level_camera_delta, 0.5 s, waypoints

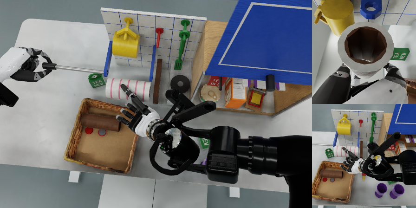R -81 615 250, -61 -6 79, -1 100 6, 55, tips -3 130 205, 0 187 210, -19 118 166, -41 124 160, -62 131 156. L -304 628 330, 78 60 20, 10 -42 90, 14, tips 13 125 199, 15 160 215, 27 115 170, 49 119 164, 70 124 158. Camera 757, 1 95 32, 100 -1 0

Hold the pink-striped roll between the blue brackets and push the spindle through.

R492498508504500498457t500500500m500500500 L499500501500500500486t500499500i500500500m500500500
